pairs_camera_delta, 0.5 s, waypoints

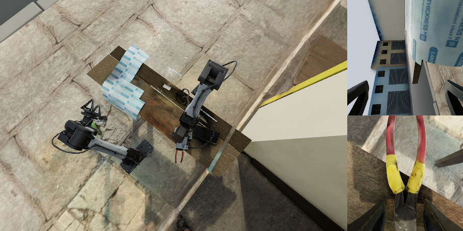R 48 152 1030, -7 60 80, -99 -12 1, 47. L -480 -70 1045, 32 -92 23, -4 23 97, 97. Camera 1077, 1 -18 -98

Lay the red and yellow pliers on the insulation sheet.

R: position x=-1 y=+2 z=+1 rotation rx=-0.3 ry=+0.4 rz=+0.9 grip=-38 | L: position x=+0 y=+0 z=+0 rotation rx=+0.0 ry=+0.1 rz=+0.0 grip=+1
